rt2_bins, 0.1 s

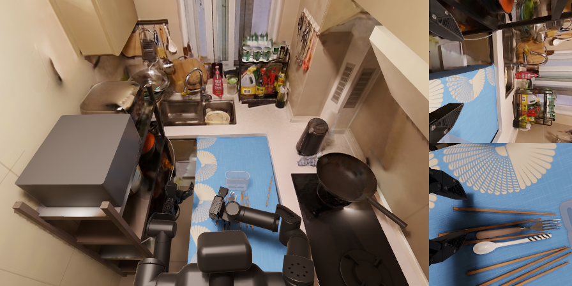R 413 6 34, 13 -4 -99, -32 -95 -1, 64. L 584 220 190, 95 -15 -28, -15 -99 1, 108. Camera -106 -5 1306, 66 3 -75, 2 -100 -3

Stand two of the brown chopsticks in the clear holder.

0 130 127 123 128 128 128 104 128 128 128 128 128 128 0
